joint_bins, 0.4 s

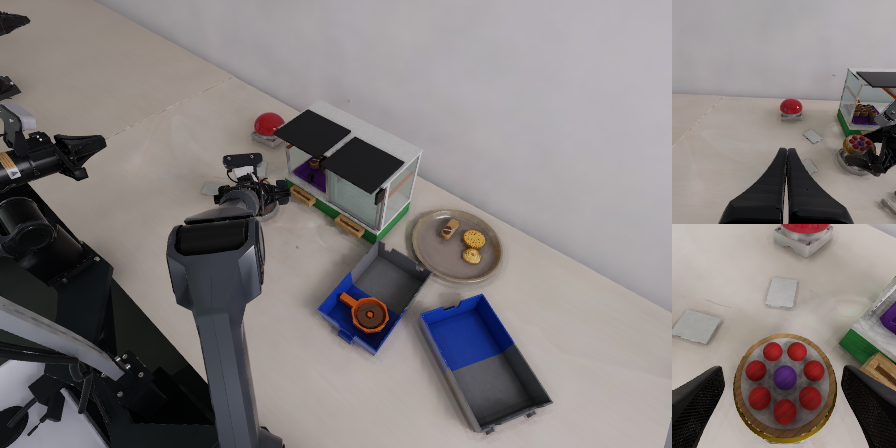R joints 41 132 -85 2 2 -1, 386 134 57, 49 56 -67, 75 -66 -1, 99. L joints -5 7 -8 13 23 -14, 180 313 242, 97 4 -23, 4 -100 -1, 0. Camera 44 -403 698, 48 40 -78, 65 -76 0

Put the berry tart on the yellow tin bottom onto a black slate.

128 128 129 127 127 129 221 128 128 128 128 128 128 0
